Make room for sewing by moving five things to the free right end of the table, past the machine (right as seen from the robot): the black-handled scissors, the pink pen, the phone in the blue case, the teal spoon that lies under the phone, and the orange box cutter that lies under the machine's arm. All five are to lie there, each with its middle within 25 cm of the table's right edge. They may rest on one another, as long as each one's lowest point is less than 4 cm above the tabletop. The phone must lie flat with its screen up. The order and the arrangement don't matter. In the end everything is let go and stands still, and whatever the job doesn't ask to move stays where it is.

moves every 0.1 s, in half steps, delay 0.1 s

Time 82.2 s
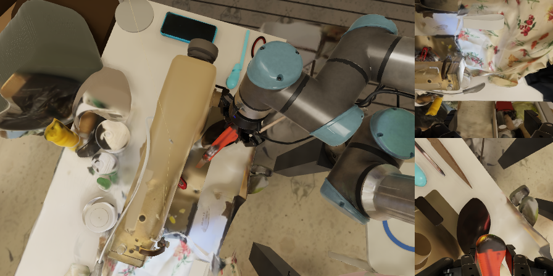C580 R519677292490598486558494419042 L474600183454587516470502405088

R626464628502480486490
R619466604500482488490
R608470581498484490490
R590474559496486492490
R567482540496490494490
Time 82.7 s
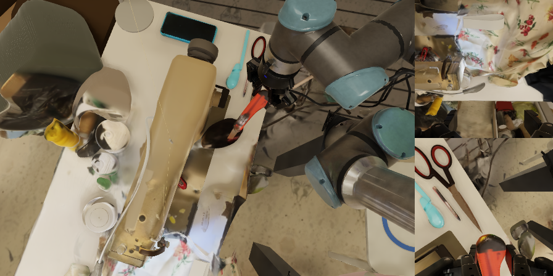C580 R537672309497599485565491425042 L474600183454587516470502405088

R543488523498494496490
R524494513
R512496506
R506498504
R504498502
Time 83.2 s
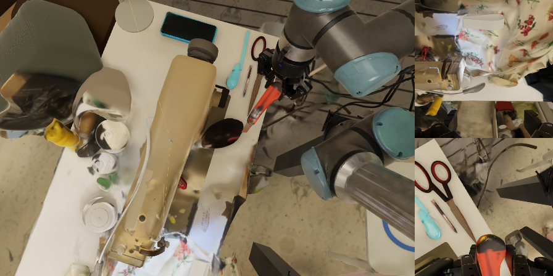C580 R542670312499599484567489427042 L474600183454587516470502405088

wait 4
R494500508500498500490
R483500527498494502490
R466502559494486506490
R447508596490478510490
R430518636488472514490
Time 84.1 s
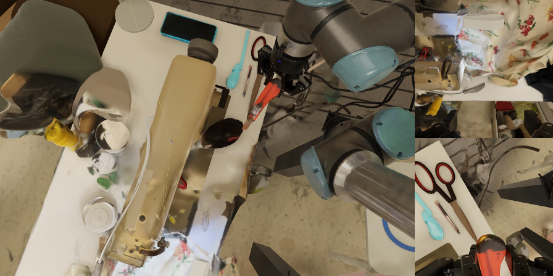C580 R540670316499599483570489429042 L474600183454587516470502405088

R417534671486466516490
R412558697485462520490
R412582715485458522490
R418606719487458524490
R428624710487460524490
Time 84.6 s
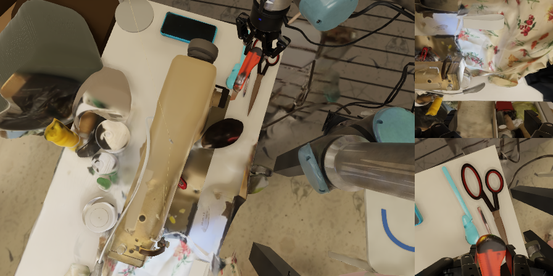C580 R527677343493597475583492445042 L474600183454587516470502405088

R442630690489464524490
R455622657491470522490
R467600617494478516490
R480568575496486512490
R489542542498492506490
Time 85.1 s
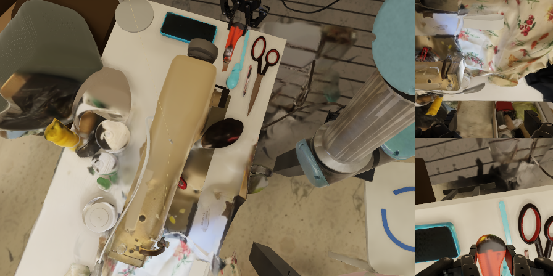C580 R520694368487594469591499459042 L474600183454587516470502405088

R495524520
R496512510
R498506504
R498504502
hold
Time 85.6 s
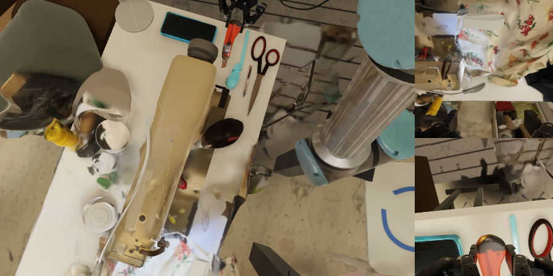C580 R519696371487594469592500461042 L474600183454587516470502405088

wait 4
R498510498498498502490
R496520496496496502490
R494530496494494502490
R494536496494494502490
R496540498494494502490
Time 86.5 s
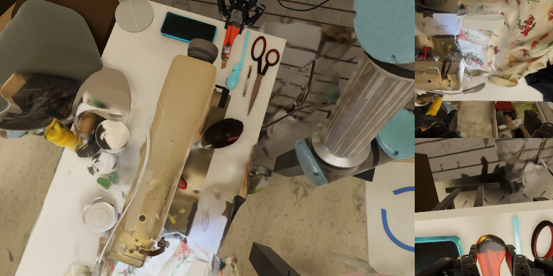C580 R519699370486593467593500462042 L474600183454587516470502405088

R496542498
R498536500
R498530500
R500522498
R500516498
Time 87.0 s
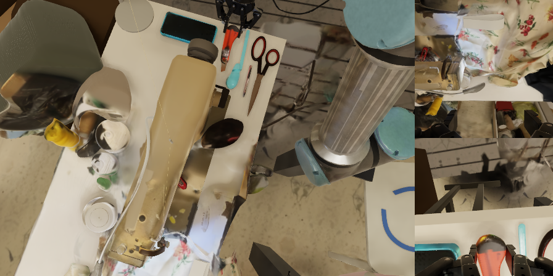C580 R518704371486593465593500464042 L474600183454587516470502405088

R502510498500500500514
R502504498500500500514
R502502498500500500514
R502500498500500500514
R502490502500500500512
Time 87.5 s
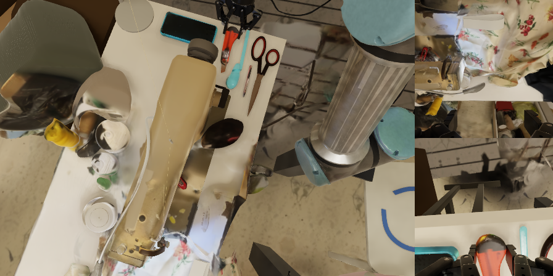C580 R518705371486593465593500464056 L474600183454587516470502405088

R504478506
R504468510
R504458514
R504454514
R504452514
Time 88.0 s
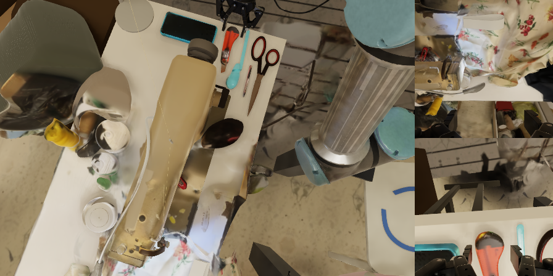C580 R519702371486593465593500464056 L474600183454587516470502405088

R504450512
R502450512
R502450510
R502450510
R502450510
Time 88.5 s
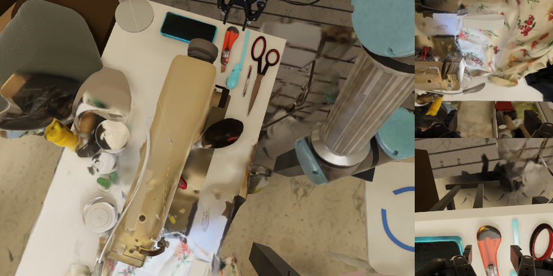C580 R519695373486593465593500464056 L474600183454587516470502405088

R502450510
R502460508
R502472506
R500482504
R500490502
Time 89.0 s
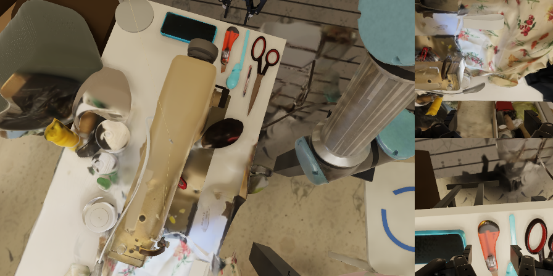C580 R520690374486593465593500464056 L474600183454587516470502405088

R500492502
R500494502
R500496502
hold
hold
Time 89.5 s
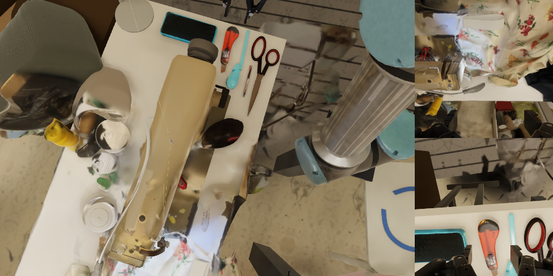C580 R520689374486593465593500464056 L474600183454587516470502405088

hold
hold
hold
hold
hold
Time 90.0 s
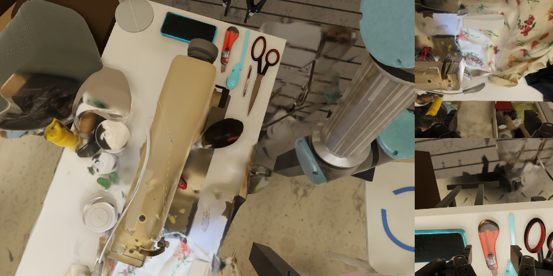C580 R520689374486593465593500464056 L474600183454587516470502405088

hold
hold
hold
hold
hold
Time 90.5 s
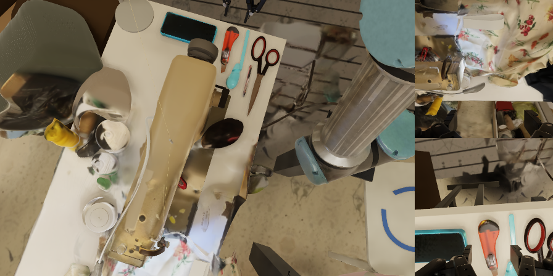C580 R520689374486593465593500464056 L474600183454587516470502405088

hold
hold
hold
hold
hold
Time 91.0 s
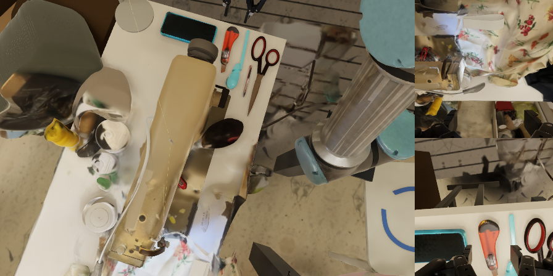C580 R520689374486593465593500464056 L474600183454587516470502405088

done
